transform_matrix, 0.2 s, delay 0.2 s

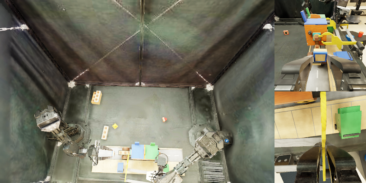R -244 -124 90, 20 -3 -98, -11 -99 1, 5. L -133 181 125, -1 -97 -25, -100 1 -1, 30. Camera -224 7 1240, 44 1 -90, 3 -100 0
right matrix: 0.974 -0.105 0.199 -0.244 -0.101 -0.994 -0.029 -0.124 0.201 0.008 -0.980 0.090; gripper: 0.005
left matrix: -0.008 -1.000 -0.010 -0.133 -0.251 0.012 -0.968 0.181 0.968 -0.005 -0.251 0.125; gripper: 0.030

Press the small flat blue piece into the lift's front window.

right matrix: 0.976 -0.108 0.190 -0.236 -0.106 -0.994 -0.021 -0.126 0.191 0.000 -0.982 0.096; gripper: 0.000
left matrix: -0.008 -1.000 -0.011 -0.133 -0.251 0.012 -0.968 0.181 0.968 -0.005 -0.251 0.125; gripper: 0.000
